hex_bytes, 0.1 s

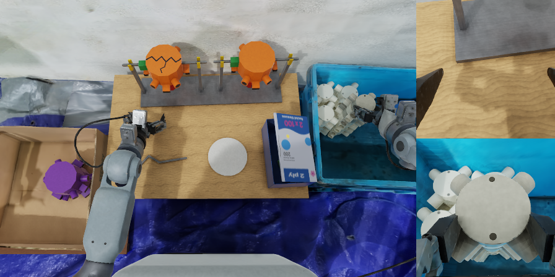R 520 938 390, 0 74 67, 100 0 0, 62. L -225 979 389, 9 60 79, 99 0 -11, 101. Camera 1184, -2 96 28, 100 2 0

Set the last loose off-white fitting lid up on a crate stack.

8088017FA80080080038B800800800800800800000
